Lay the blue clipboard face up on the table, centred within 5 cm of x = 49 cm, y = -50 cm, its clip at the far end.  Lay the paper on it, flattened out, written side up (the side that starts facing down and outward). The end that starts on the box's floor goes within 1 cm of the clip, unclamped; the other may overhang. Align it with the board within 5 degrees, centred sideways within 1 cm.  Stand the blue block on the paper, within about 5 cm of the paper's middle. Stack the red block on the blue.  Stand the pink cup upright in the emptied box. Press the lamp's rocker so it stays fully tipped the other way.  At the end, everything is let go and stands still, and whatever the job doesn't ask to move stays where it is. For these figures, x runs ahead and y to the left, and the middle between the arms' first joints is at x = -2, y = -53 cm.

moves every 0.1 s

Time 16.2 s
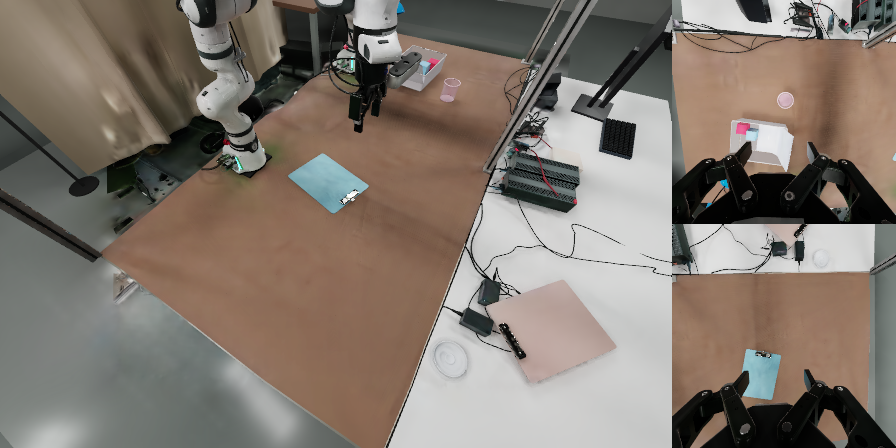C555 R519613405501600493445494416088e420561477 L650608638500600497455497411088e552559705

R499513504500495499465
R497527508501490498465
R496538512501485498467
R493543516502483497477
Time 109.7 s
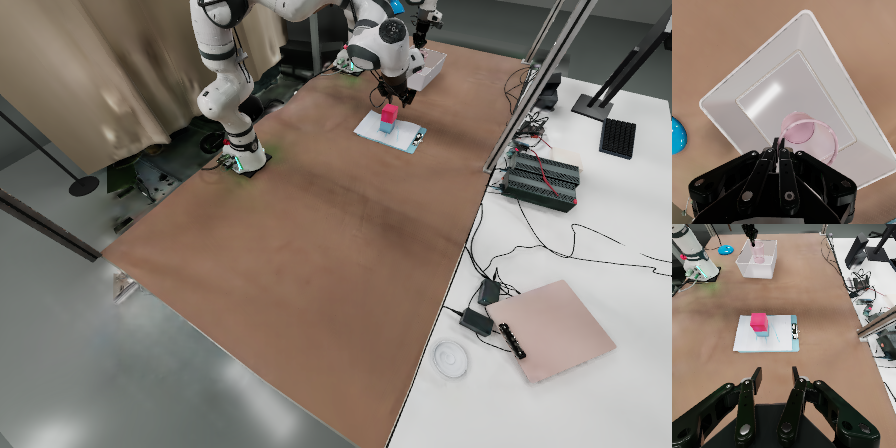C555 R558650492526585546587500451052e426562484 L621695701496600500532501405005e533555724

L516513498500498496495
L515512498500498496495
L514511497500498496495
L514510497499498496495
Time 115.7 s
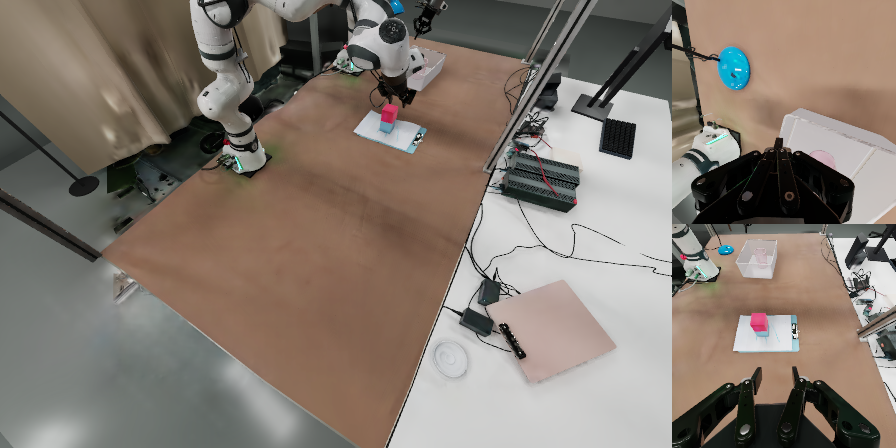C555 R558650492526585546587500451052e426562484 L623687734465593499589534470000e548557723

L500500531509475515500
L499501531509475515500
L500502532510475515500
L500502532510475515500
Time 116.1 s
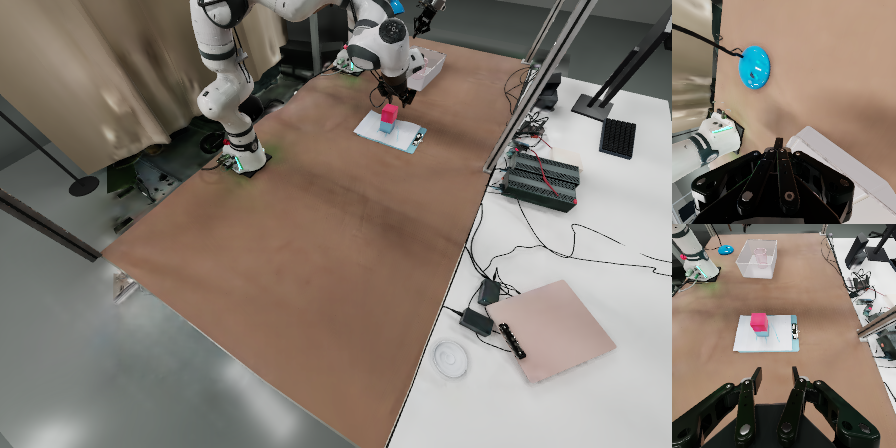C555 R558650492526585546587500451052e426562484 L622689742456590499589544491000e556559722

L500502532511475515500
L500502531511475515500
L500503531511476515500
L500503530510476515500
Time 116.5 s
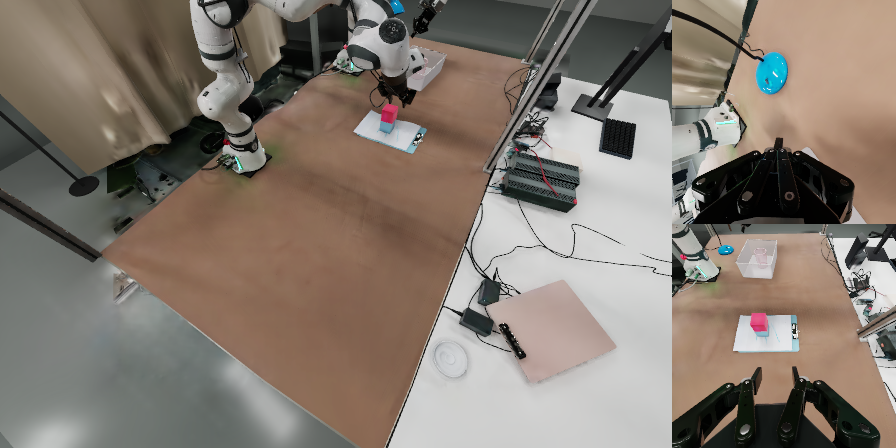C555 R558650492526585546587500451052e426562484 L621692754446584497582554519000e567564722

L496504529510477515500
L493504529510478514500
L488505527509479513500
L484505525509481513500
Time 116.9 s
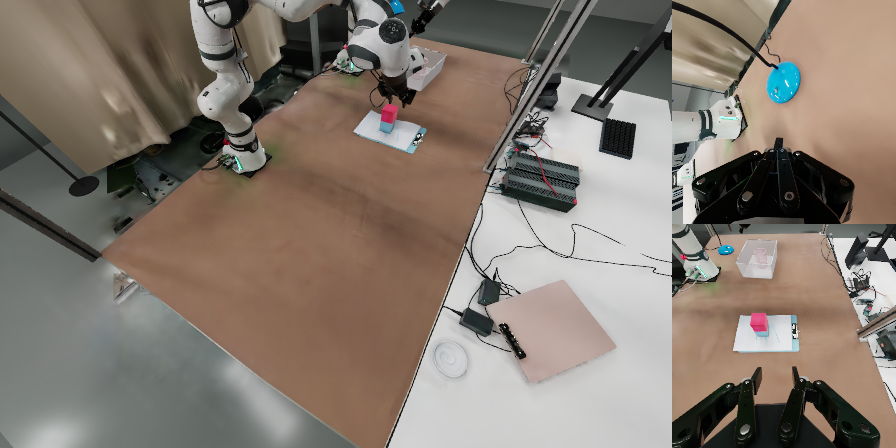C555 R558650492526585546587500451052e426562484 L619695763438578495570559540000e576570723

L478506523508482512500
L474506521508484511500
L472506518507486510500
L472505515506488508500
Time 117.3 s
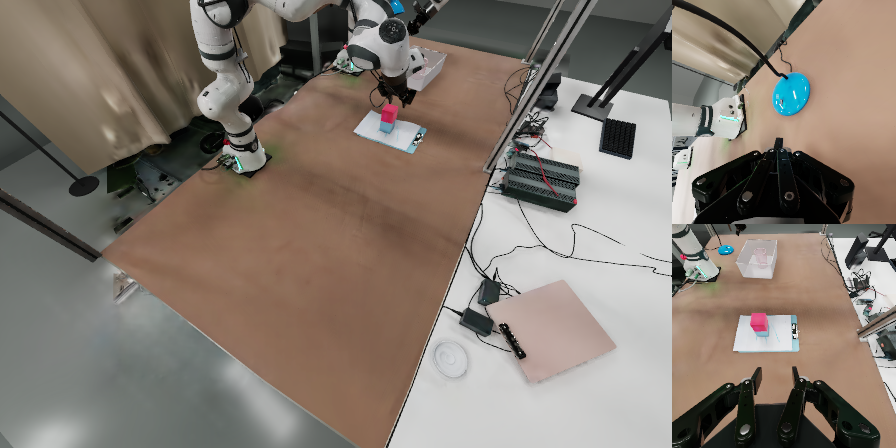C555 R558650492526585546587500451052e426562484 L612699770433573493560560554000e581573724

L474503511505490507500
L481500506503493505500
L484499505503494504500
L486499505503495504500
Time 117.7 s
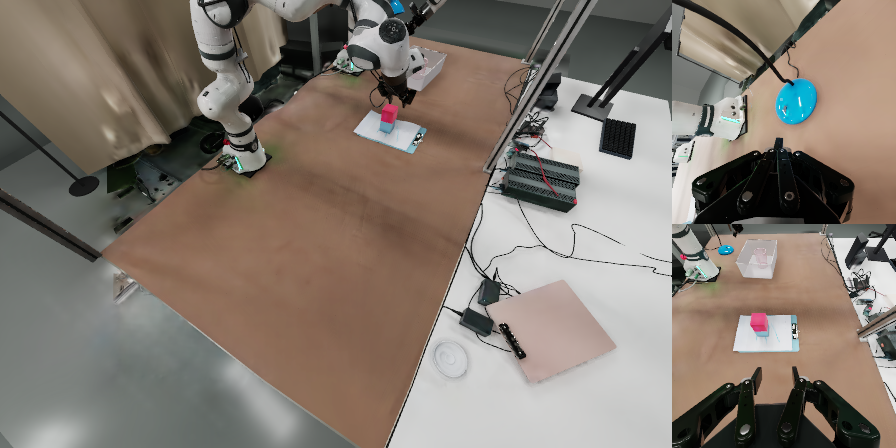C555 R558650492526585546587500451052e426562484 L606701773430571491554561559000e583574725

L486500506503495504500
L486500506503495504500
L487501506503496503500
L487500506503496503500
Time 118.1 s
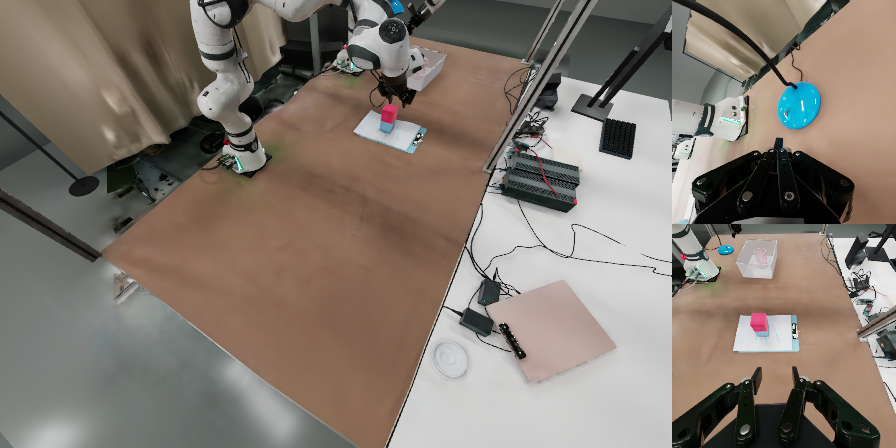C555 R558650492526585546587500451052e426562484 L604702774429570490551561561000e583575725

L488500506503496503500
L489500506503497502500
L491500505503497502500
L494499504503498502500
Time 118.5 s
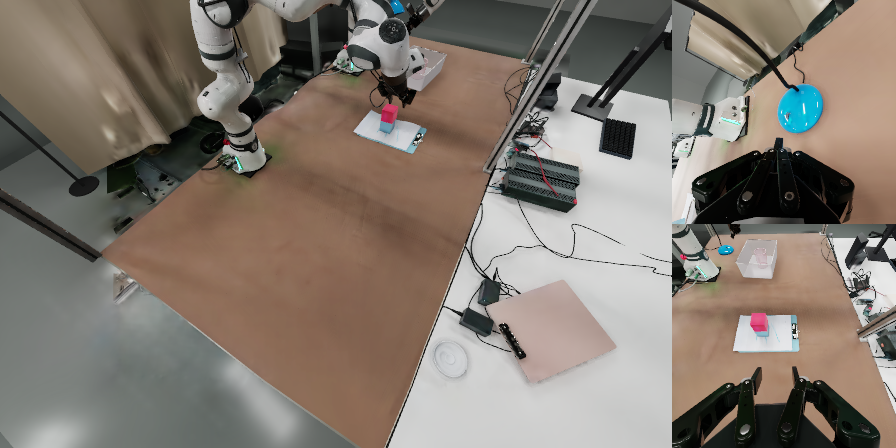C555 R558650492526585546587500451052e426562484 L601703775428569489549561563000e583575725

L495498503502498502500
L496497503
L497497503
L497497503
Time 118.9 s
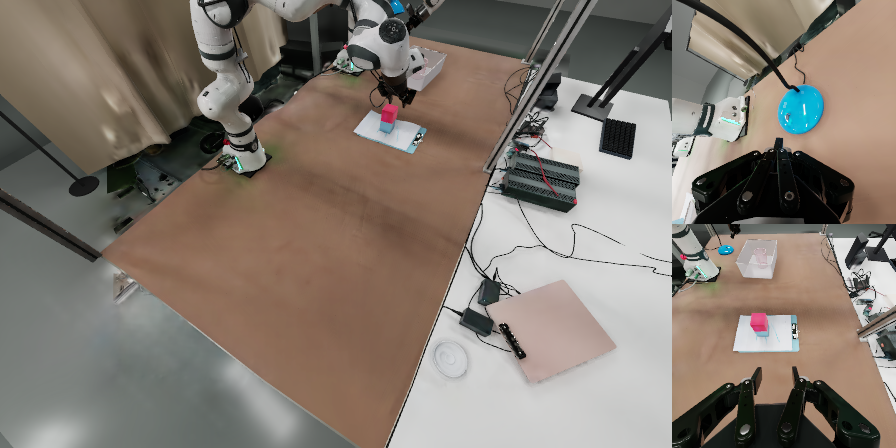C555 R558650492526585546587500451052e426562484 L601703776428568489548560564000e584575725

L497497503
L498497501
L500497499
L501497498
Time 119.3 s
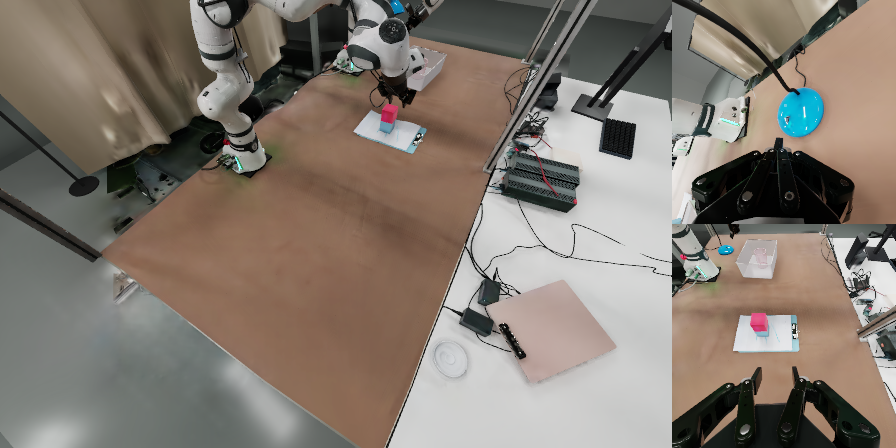C555 R558650492526585546587500451052e426562484 L600703777428568490547560565000e584575726

L501497498
L501497498
L501497499
L500496499
L500496499
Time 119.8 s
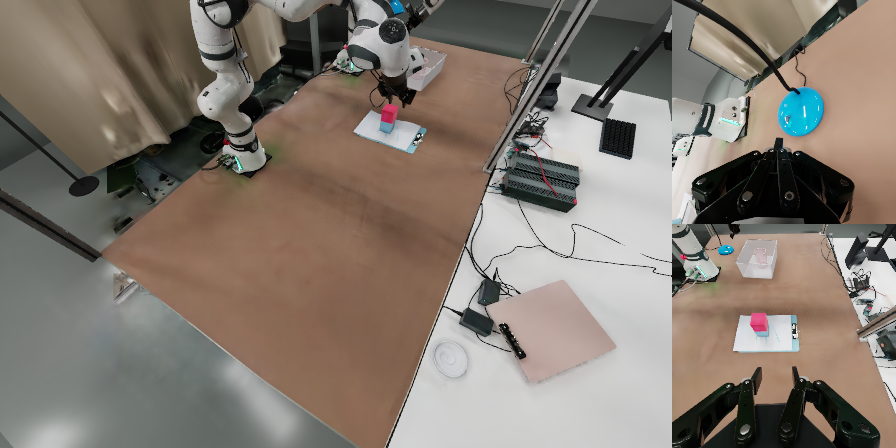C555 R558650492526585546587500451052e426562484 L600703776427568490547560565000e584575726

L500497499
hold
hold
hold
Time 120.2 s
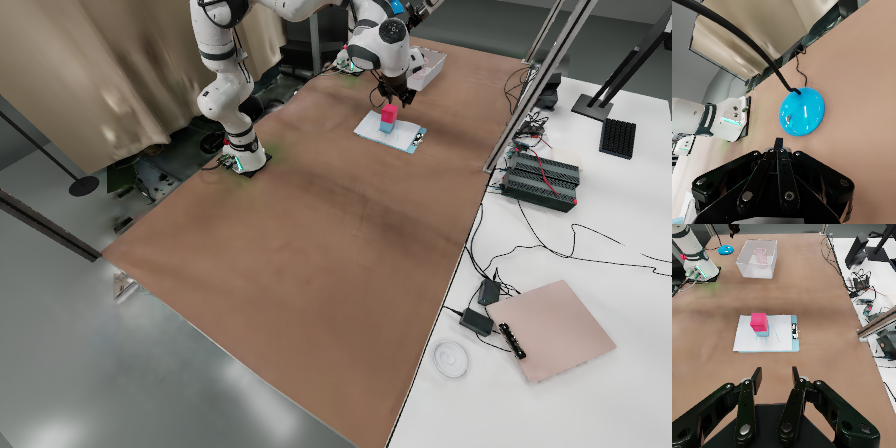C555 R558650492526585546587500451052e426562484 L600702776427568489547560565000e583575726

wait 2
L488506503500501500500
L476512506500502500500
L466518508
L461523509500503498500
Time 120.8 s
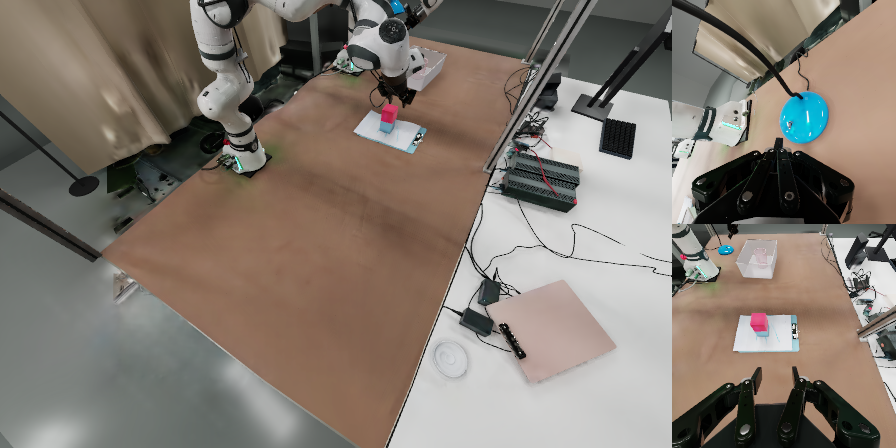C555 R558650492526585546587500451052e426562484 L595704778425566490545561565000e583575727

L470520507500502497500
L472518505499503496500
L476516505499503496500
L477515505499504496500
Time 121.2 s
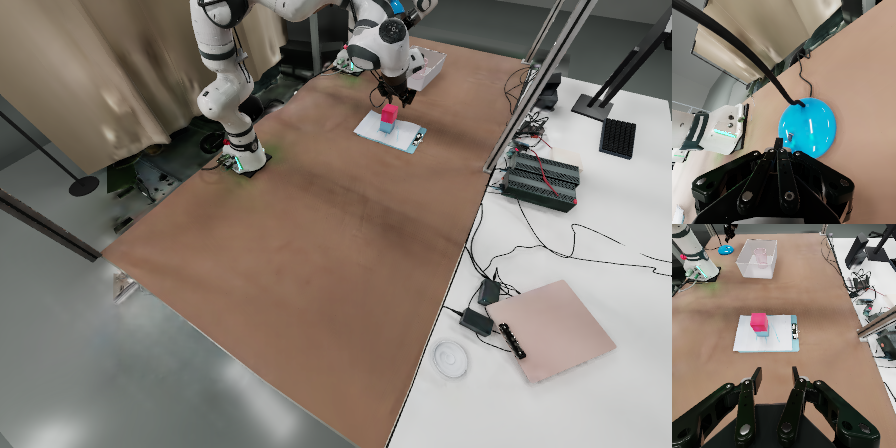C555 R558650492526585546587500451052e426562484 L587708780425566491545561565000e583575728

L481513505498503496500
L486512504498503496500
L489512504498503496500
L493512504499503496500
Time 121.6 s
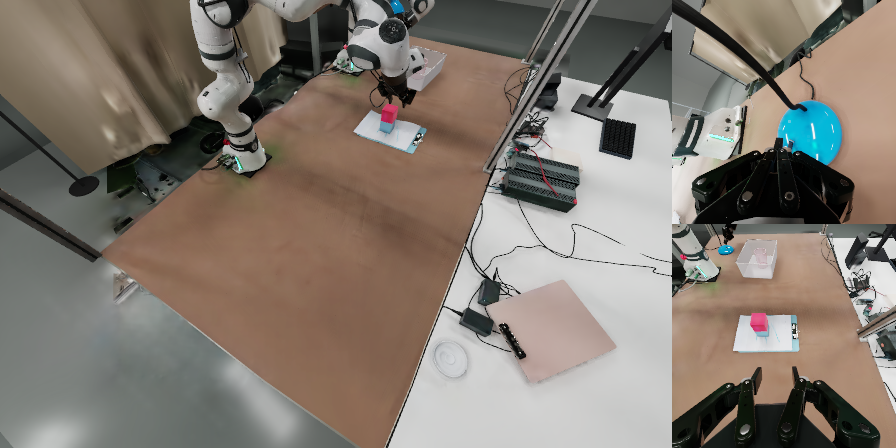C555 R558650492526585546587500451052e426562484 L583711780425566491546561565000e582575728

L495512503499503496500
L496512503499503496500
L497513503499503497500
L497514504499503497500
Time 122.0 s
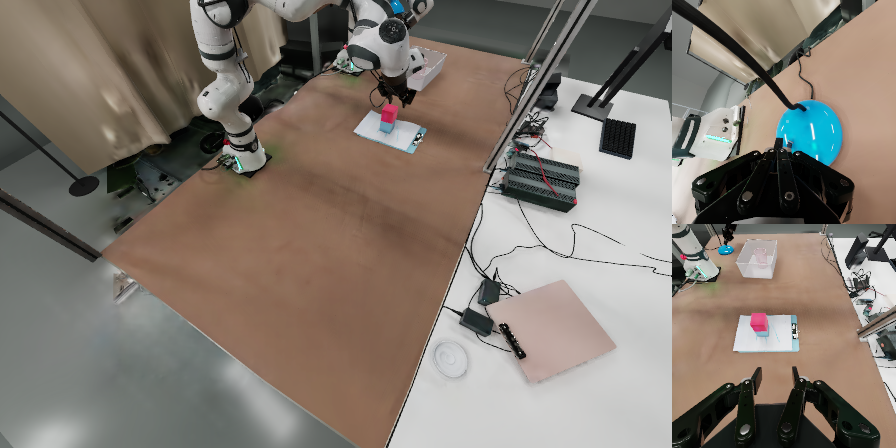C555 R558650492526585546587500451052e426562484 L583712780426567492547560565000e582575728

L497514504499503497500
L497515505499502497500
L497516506498502498500
L497515506498502498500
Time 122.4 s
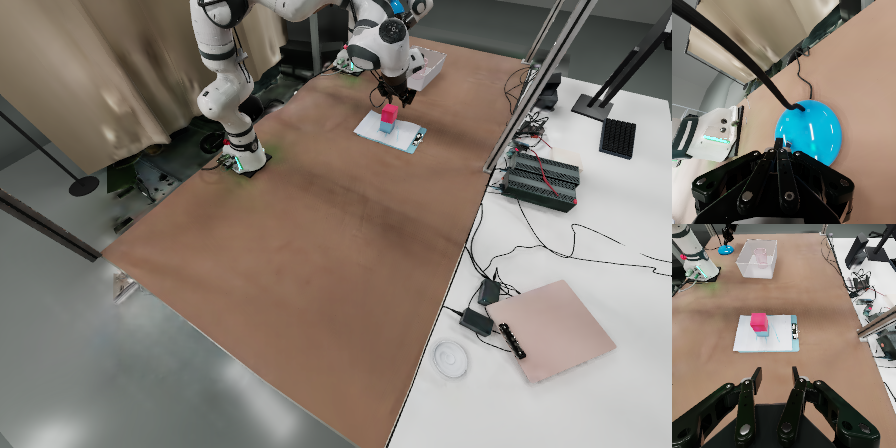C555 R558650492526585546587500451052e426562484 L582713781426567492547560565000e583575728

L498514505498502498500
L499513504499502498500
L501512503499502497500
L501511503499502497500
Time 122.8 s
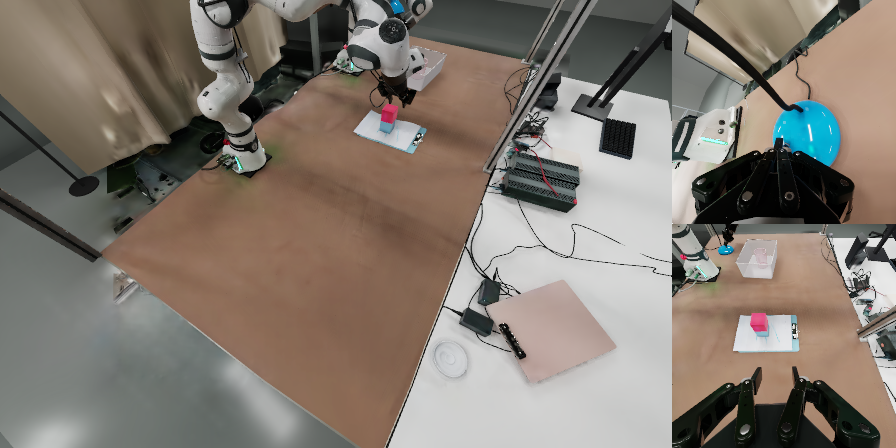C555 R558650492526585546587500451052e426562484 L582714781426567492548560564000e583575729

L500510502
L499507500
L499506500
L499505499
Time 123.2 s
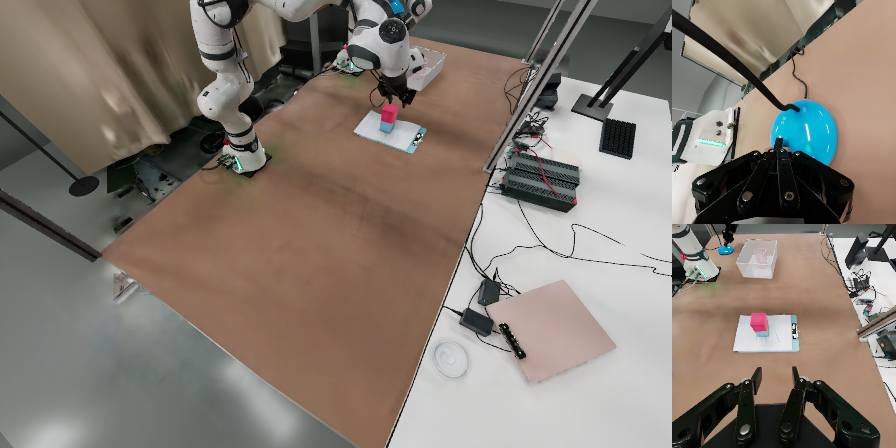C555 R558650492526585546587500451052e426562484 L582715782427568493549560563000e584576729

L499505499
L499505499
L499505499
L499505499
L499505499
L499505499
L499505499
L499505499
L501495498
L504485497
L516479496
L528474495
L537469494500499500540
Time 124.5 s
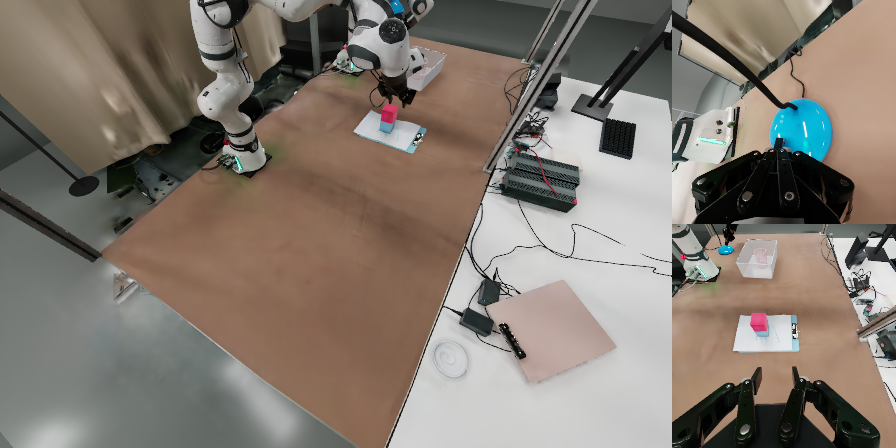C555 R558650492526585546587500451052e426562484 L586713782428569493551559562001e583575728

L541465494500499501540
L540462495500499502540
L538461497500498502540
L526469497500498502540
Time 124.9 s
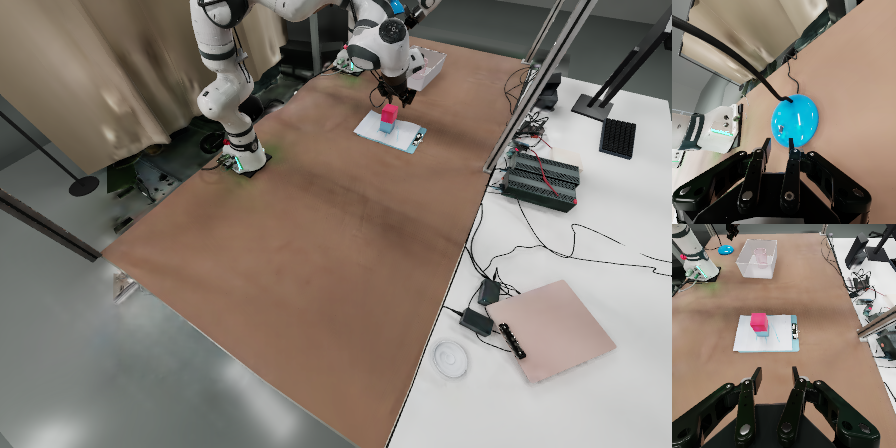C555 R558650492526585546587500451052e426562484 L597705782428570494552559562036e583575726

L515477497499498502540
L506485495499498502540
L501488494499498502537
L500489494499498502527
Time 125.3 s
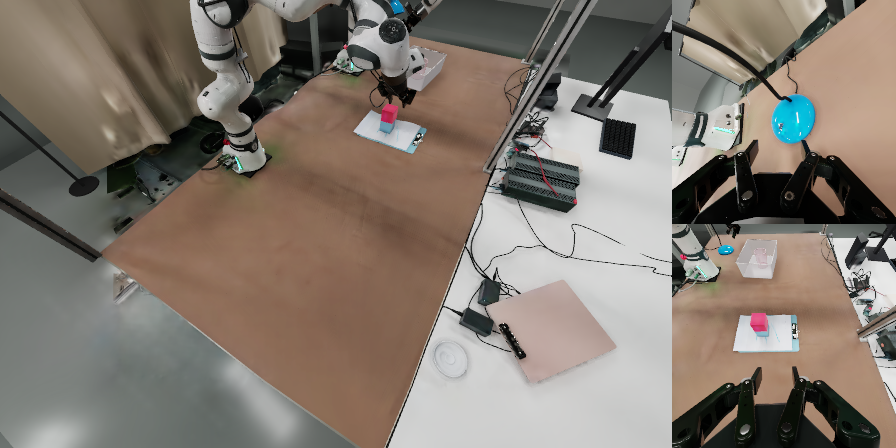C555 R558650492526585546587500451052e426562484 L600703782429570494552559562071e583575726

L500489495499498502517
L501491496500498502507
L502493497
L502495498
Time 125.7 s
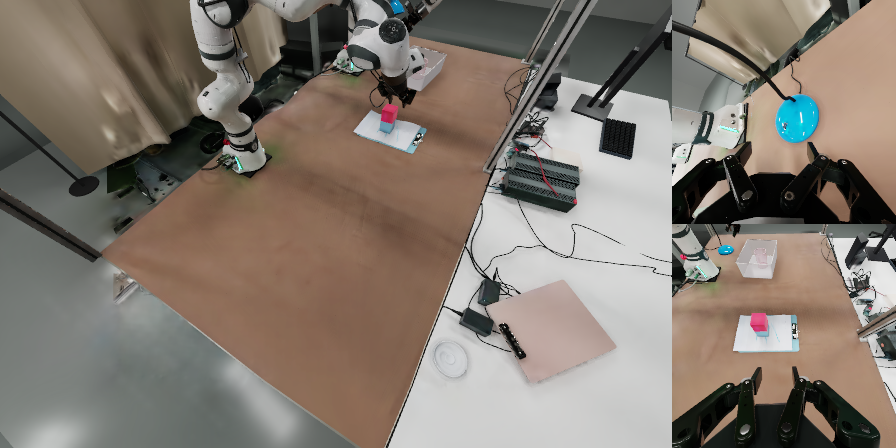C555 R558650492526585546587500451052e426562484 L600701781427568492550560562088e583575726

L501498499
hold
hold
hold
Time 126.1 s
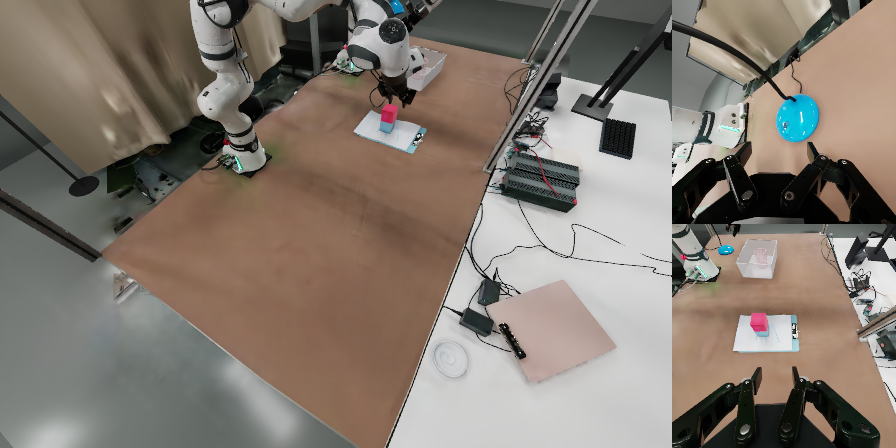C555 R558650492526585546587500451052e426562484 L600701781427568492549560563088e583575726

hold
hold
hold
hold
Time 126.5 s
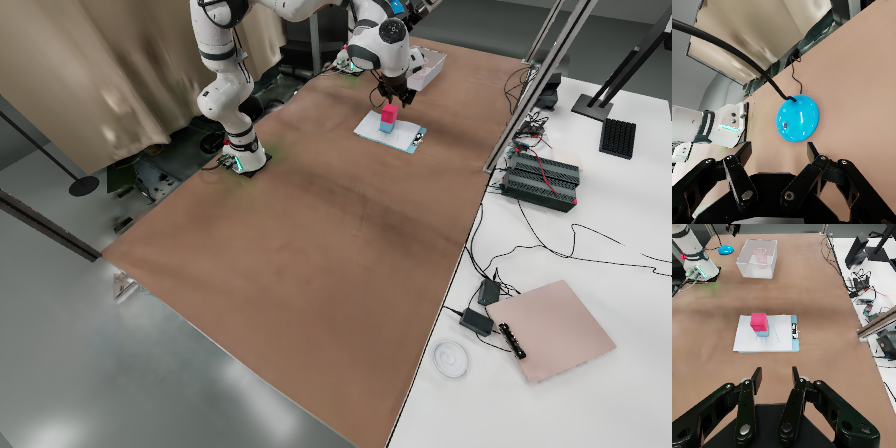C555 R558650492526585546587500451052e426562484 L600701781427568492549560563088e583575726

hold
hold
hold
hold
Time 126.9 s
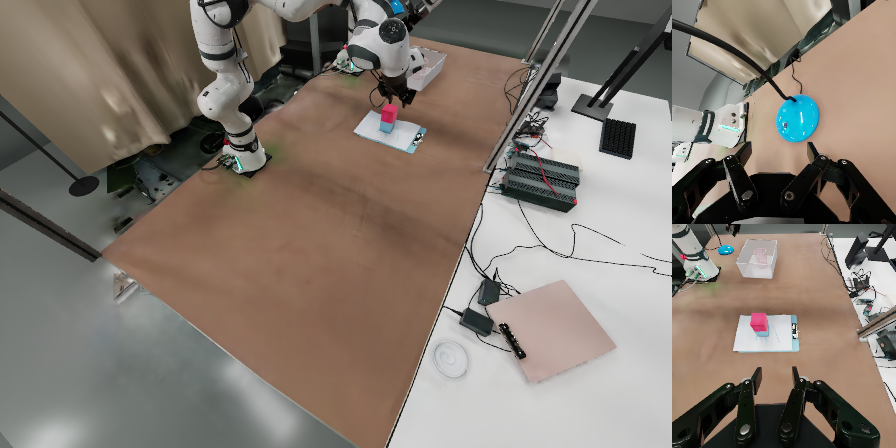C555 R558650492526585546587500451052e426562484 L600700781427568492549560563088e583575726

hold
hold
hold
hold
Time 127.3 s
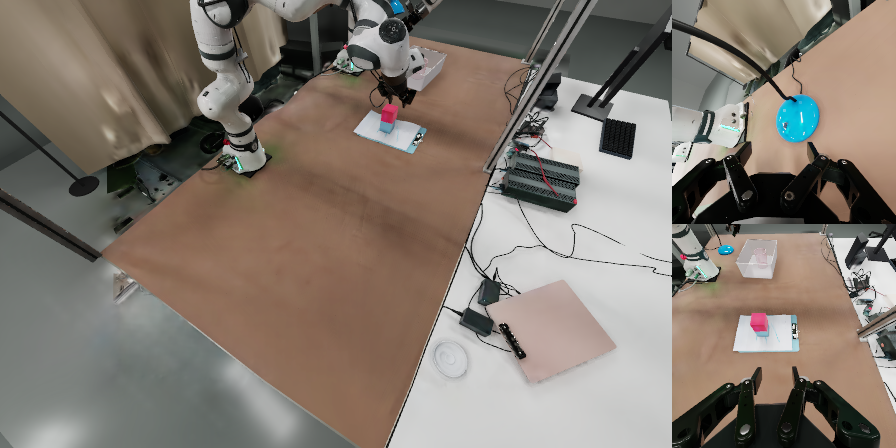C555 R558650492526585546587500451052e426562484 L600700781427568492549560563088e583575726

done
